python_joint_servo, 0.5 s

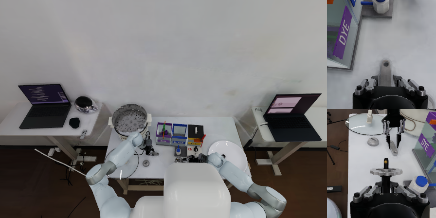R joints -32 36 -27 95 26 -13 -37, 438 -84 89, 23 73 -64, 97 -22 9, 20. L joints 13 -54 34 -67 3 19 64, 538 137 20, 6 -37 -93, -100 0 -7, 37. Camera -68 36 1339, 64 1 -77, 1 -100 -1
right.servo_j([-0.563, 0.621, -0.475, 1.666, 0.456, -0.226, -0.653])
right.gripper.move(0.020)
left.servo_j([0.230, -0.944, 0.589, -1.163, 0.047, 0.333, 1.110])
left.gripper.move(0.037)

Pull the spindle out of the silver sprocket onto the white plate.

right.servo_j([-0.514, 0.726, -0.497, 1.598, 0.449, -0.215, -0.723])
right.gripper.move(0.000)
left.servo_j([0.217, -0.885, 0.566, -1.238, 0.018, 0.343, 1.157])
left.gripper.move(0.038)
